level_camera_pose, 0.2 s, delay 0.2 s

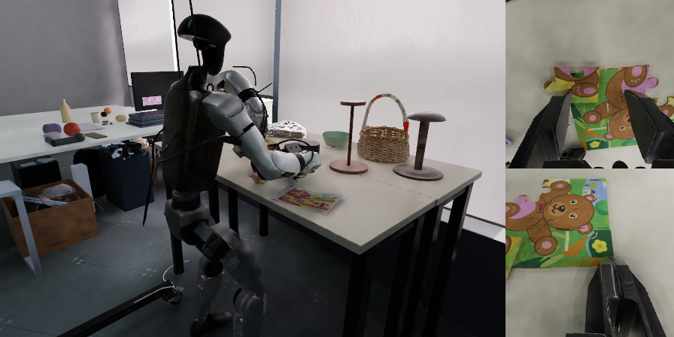R 124 389 1045, -32 54 78, 91 -4 40, 0. L 16 372 1029, -2 100 3, -35 -4 94, 47. Camera 400, 0 33 94, 100 0 0
R531597511468554578591496540000 L504593507498600503465496594047

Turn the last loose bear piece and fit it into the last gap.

L502594503499600503465497594047
